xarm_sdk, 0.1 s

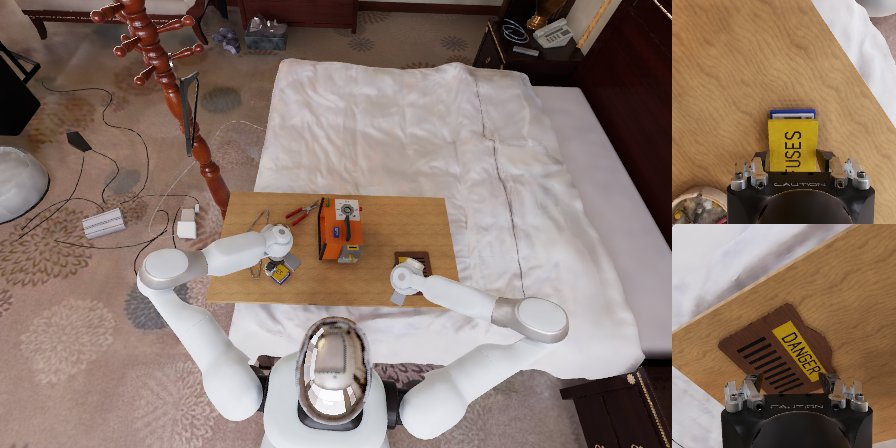R 475 -259 207, 45 -22 -86, 44 90 0, 69. L 475 255 151, 11 16 -98, -83 56 0, 58. Camera -92 1 1411, 54 3 -84, 8 -100 2
right.set_servo_cartesian([474.7, -258.7, 206.6, 179.9, 30.1, 154.2])
right.set_gripper_position(583)
left.set_servo_cartesian([474.9, 255.3, 151.0, -180.0, 11.0, -124.2])
left.set_gripper_position(484)

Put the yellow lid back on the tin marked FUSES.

right.set_servo_cartesian([474.7, -258.6, 206.6, 180.0, 30.1, 154.2])
right.set_gripper_position(590)
left.set_servo_cartesian([474.0, 253.6, 149.9, -180.0, 11.1, -124.4])
left.set_gripper_position(145)
